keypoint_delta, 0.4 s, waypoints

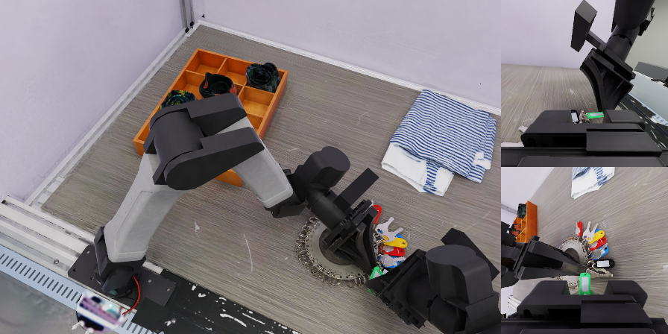R 225 664 208, -16 74 65, 71 55 -44, 18. L 229 687 258, 69 16 -70, -68 -18 -71, 15. Camera 719, 1 82 57, 100 -1 0

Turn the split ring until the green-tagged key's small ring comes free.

R500500500513510492488491508 L503499501508505509488499487
